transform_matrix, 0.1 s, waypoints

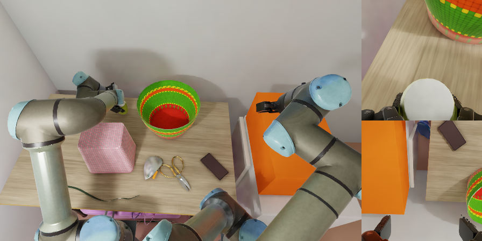R 372 -317 514, 50 -3 -87, 0 100 -3, 88. L 702 351 73, 13 -48 -87, -97 -26 0, 61. Camera -102 4 1124, 57 0 -82, 3 -100 2
right matrix: -0.866 0.005 0.499 0.372 -0.011 1.000 -0.029 -0.317 -0.499 -0.030 -0.866 0.514; gripper: 0.088
left matrix: 0.226 -0.966 0.129 0.702 -0.837 -0.260 -0.482 0.351 0.499 0.001 -0.867 0.073; gripper: 0.061

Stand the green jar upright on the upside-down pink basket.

left matrix: 0.149 -0.981 0.121 0.638 -0.812 -0.191 -0.552 0.359 0.565 -0.016 -0.825 0.179; gripper: 0.020
